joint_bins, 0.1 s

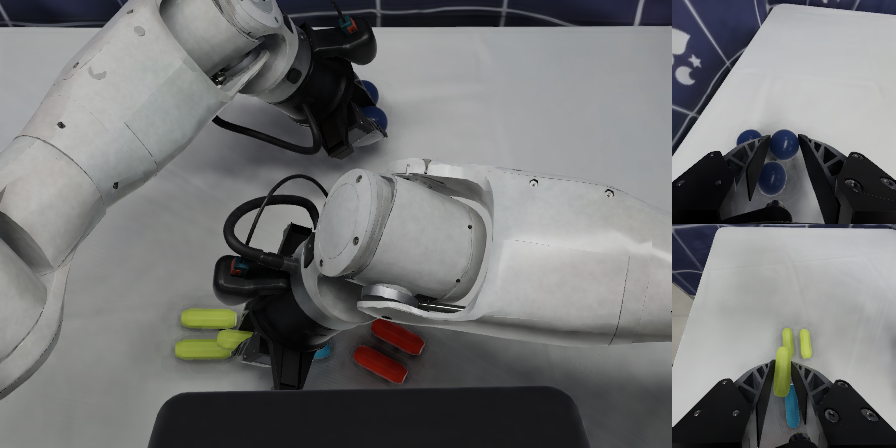R joints -32 -59 2 -108 44 52 16, 299 95 65, 2 52 -85, 100 -4 1, 18. L joints 34 -75 -28 -51 -11 29 -53, 550 -12 42, 16 -56 -82, -96 -26 0, 34. Camera 4 3 854, 46 2 -89, 1 -100 -2

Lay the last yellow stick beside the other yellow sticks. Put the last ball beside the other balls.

132 124 123 129 131 128 124 16 128 128 128 129 128 127 128 71
